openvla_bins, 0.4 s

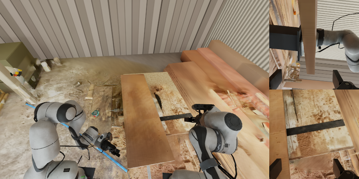R 404 214 785, 3 24 97, 100 4 -4, 88. L -120 523 900, 89 35 -30, 6 -73 -68, 88. Camera 1112, 2 -68 -74

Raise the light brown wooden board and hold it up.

128 128 128 128 128 128 255 129 128 128 128 128 128 255
